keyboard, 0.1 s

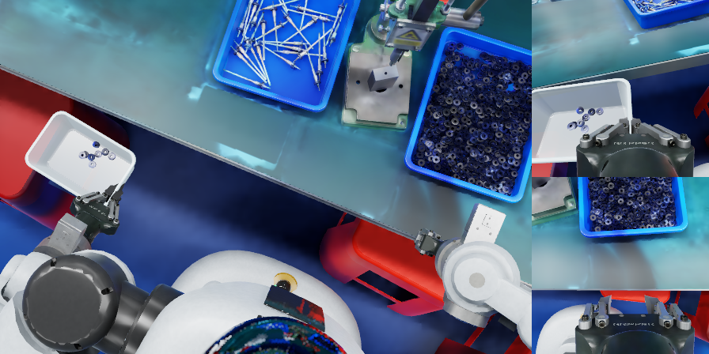R 299 1131 83, 9 97 22, 92 0 -39, 51. L -275 1224 198, 28 70 65, 85 13 -51, 3. Camera 1241, 0 99 17, 100 0 0

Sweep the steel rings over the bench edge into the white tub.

L> r12 w13 x3
